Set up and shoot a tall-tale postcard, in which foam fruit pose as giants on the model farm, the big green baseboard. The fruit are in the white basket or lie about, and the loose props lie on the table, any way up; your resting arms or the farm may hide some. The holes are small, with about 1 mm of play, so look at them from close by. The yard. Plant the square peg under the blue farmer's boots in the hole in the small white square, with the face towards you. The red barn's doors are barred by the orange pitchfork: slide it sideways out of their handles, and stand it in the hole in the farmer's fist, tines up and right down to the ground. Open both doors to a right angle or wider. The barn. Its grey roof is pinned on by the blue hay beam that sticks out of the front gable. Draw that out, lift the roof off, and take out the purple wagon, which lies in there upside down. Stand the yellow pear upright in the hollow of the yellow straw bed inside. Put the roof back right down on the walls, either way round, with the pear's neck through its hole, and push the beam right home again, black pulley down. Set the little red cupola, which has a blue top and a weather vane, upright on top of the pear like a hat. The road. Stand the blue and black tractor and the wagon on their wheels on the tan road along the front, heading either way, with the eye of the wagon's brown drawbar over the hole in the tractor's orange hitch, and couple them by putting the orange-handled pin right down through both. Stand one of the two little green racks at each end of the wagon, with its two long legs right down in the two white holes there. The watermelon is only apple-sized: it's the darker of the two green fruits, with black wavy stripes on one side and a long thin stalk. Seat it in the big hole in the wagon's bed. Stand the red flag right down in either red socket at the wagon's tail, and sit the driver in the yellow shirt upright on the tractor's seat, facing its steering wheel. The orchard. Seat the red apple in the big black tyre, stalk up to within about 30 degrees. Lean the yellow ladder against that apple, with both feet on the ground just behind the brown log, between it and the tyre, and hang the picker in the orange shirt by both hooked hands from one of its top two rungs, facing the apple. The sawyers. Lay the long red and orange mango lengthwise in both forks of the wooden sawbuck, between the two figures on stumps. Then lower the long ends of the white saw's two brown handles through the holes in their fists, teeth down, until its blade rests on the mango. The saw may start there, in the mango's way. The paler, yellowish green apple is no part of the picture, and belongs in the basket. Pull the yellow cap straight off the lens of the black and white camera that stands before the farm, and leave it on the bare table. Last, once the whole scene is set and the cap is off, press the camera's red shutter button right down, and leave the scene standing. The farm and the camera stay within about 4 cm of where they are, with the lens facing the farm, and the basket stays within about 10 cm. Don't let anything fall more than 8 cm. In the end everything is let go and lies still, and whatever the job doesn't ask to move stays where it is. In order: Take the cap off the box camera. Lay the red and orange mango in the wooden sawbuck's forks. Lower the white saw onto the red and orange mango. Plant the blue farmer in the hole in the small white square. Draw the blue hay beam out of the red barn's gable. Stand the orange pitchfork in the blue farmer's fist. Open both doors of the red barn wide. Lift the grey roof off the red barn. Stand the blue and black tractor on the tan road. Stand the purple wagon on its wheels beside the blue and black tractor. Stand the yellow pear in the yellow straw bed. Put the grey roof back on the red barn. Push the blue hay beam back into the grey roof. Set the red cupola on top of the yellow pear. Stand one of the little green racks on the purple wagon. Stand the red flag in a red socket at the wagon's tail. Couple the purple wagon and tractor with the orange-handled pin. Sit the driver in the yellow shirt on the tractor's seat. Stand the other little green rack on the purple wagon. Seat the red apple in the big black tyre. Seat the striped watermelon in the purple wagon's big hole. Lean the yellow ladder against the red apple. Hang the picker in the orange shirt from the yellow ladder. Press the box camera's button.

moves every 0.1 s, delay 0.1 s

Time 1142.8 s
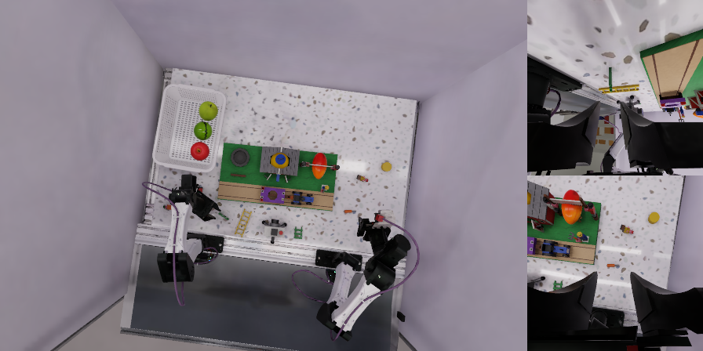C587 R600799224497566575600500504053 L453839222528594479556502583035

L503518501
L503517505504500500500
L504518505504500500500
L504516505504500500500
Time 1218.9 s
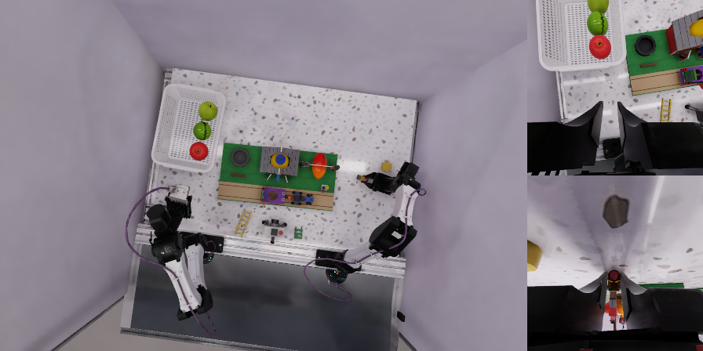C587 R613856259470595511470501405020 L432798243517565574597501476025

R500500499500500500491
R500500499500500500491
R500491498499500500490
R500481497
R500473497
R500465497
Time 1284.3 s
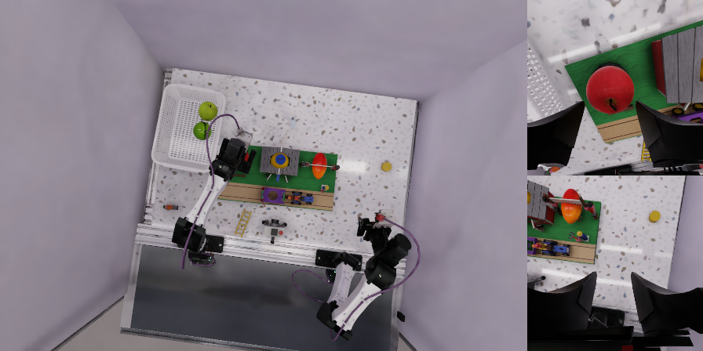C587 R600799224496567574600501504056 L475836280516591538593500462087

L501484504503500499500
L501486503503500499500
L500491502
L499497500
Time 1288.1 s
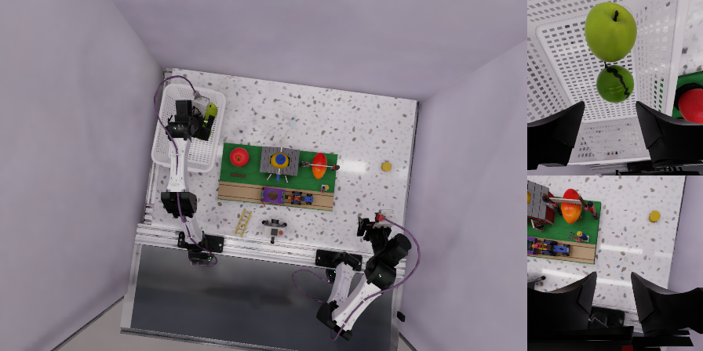C587 R600799224496567574600501504056 L433831310509594533594503466087

L505508498498502498500
L502505499
L500502499
hold
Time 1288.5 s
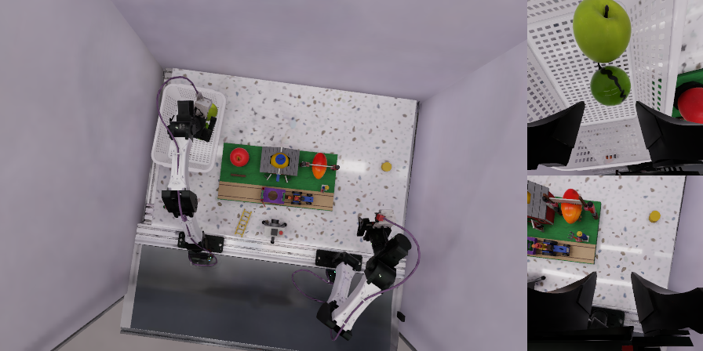C587 R600799224496567574600501504056 L435834309511594531593501464087

hold
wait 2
L499507501
L499515502
L500518503
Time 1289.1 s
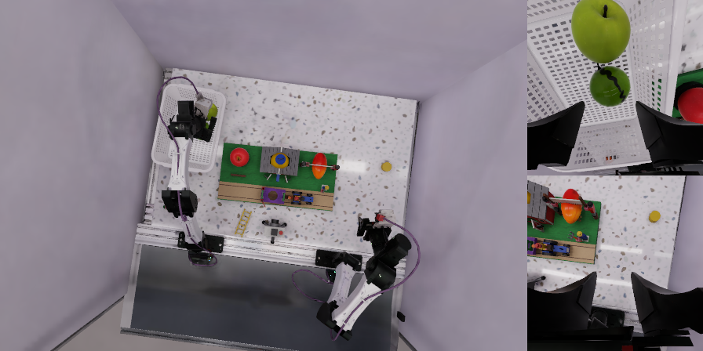C587 R600799224496567574600501504056 L435835309512594531593500464087

L500516504
L500511506
L500507506
L500506505
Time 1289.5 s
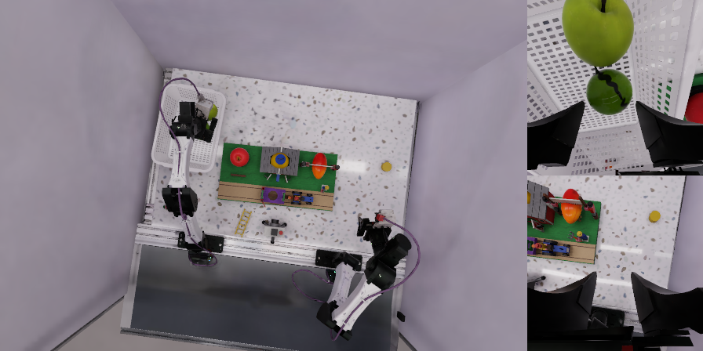C587 R600799224496567574600501504056 L435839310512595530593500464087

L501507503
L501507502
L501508502
L501509503
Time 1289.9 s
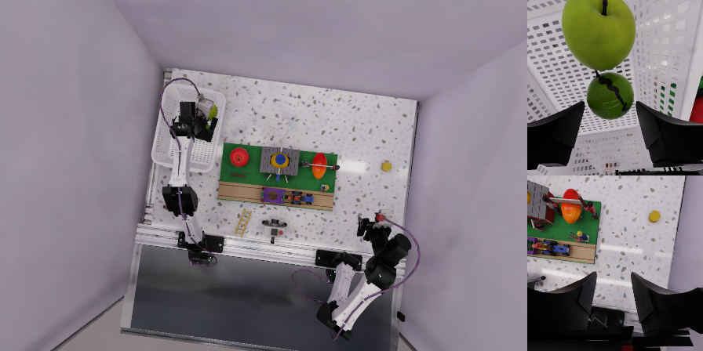C587 R600799224496567574600501504056 L435841310512594531593500464087

L501510503
L502511503
L501509503
L502509503
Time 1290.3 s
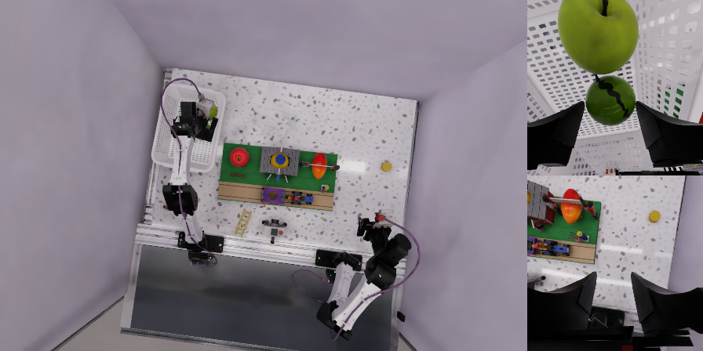C587 R600799224496567574600501504056 L435844311512594531593500464087

L502509503
L502507502
L502506502
L502503501
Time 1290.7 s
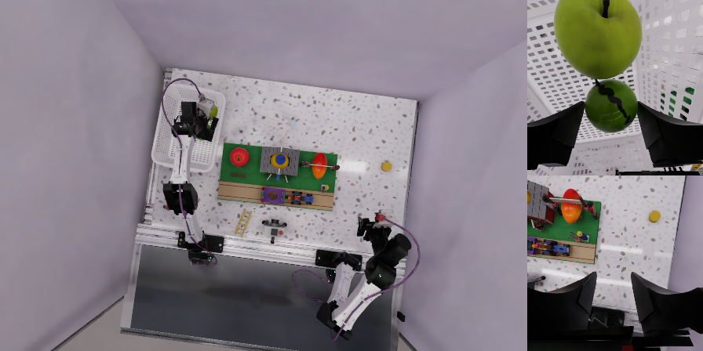C587 R600799224496567574600501504056 L435846312512594531593500464087

L502502501
L502501500
L502501500
L502501500
hold
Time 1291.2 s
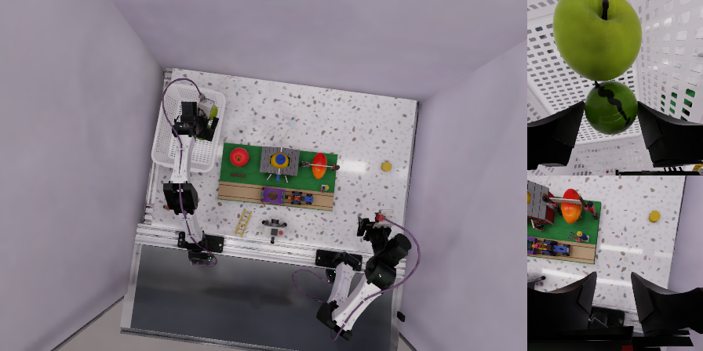C587 R600799224496567574600501504056 L435846312512594531593501463087

hold
hold
hold
hold
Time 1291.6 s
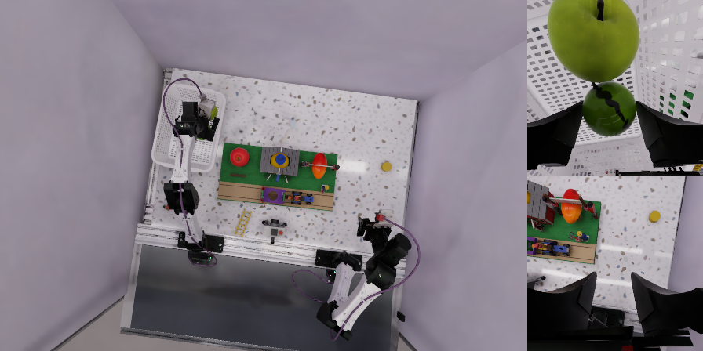C587 R600799224496567574600501504056 L436846312512594531593500463087

hold
L499499500500500500480
L499499500500500500480
L499500500500500501486
L499500500500500501490
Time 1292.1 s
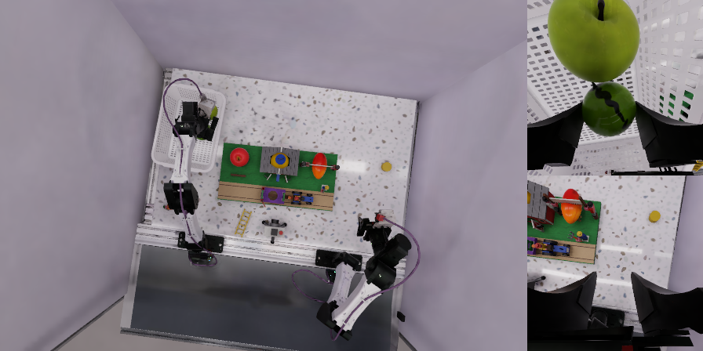C587 R600799224496567574600501504056 L436846312512594531593500463078

L499499500501500500490
L499499500500500500490
L498498488
L497496477
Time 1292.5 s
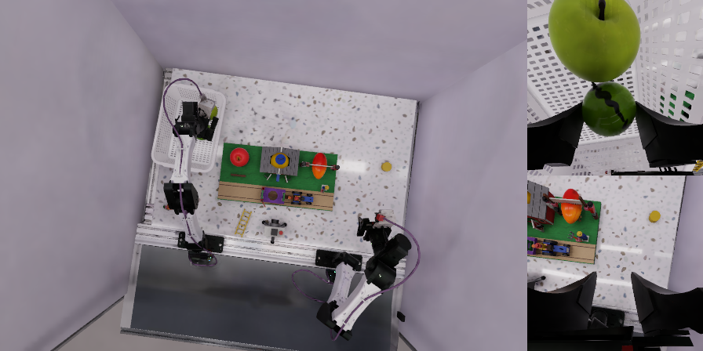C587 R600799224496567574600501504056 L436846312511594531593501464078

L496489469
L495482463
L495467474
L495454484
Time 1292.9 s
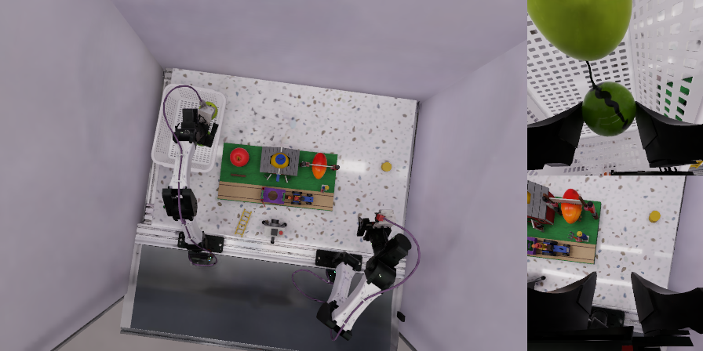C587 R600799224496567574600501504056 L436846304511595530593500464078

L496442492
L497433497504500500490
L497430498505500500490
L497431495504500500490
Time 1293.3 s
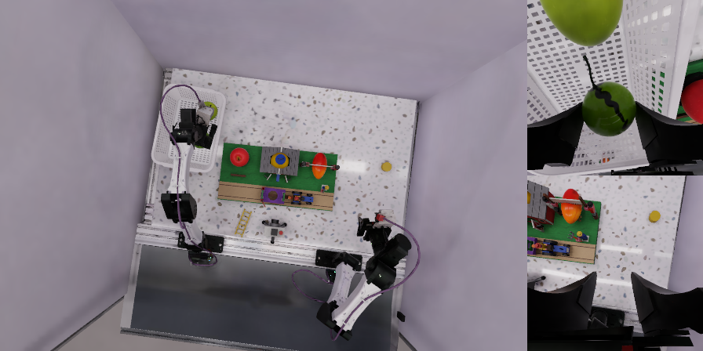C587 R600799224496567574600501504056 L436837302511595528593500464078

L496441491
L496449490
L496461489
L496468490
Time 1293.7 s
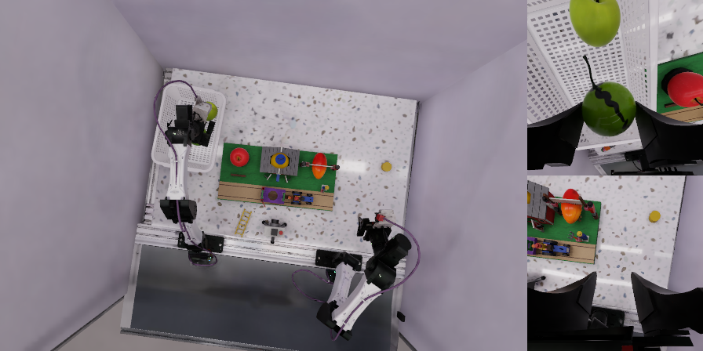C587 R600799224496567574600501504056 L436824303511595530593500464078

L496476492
L496481494
L496483496
L496483498
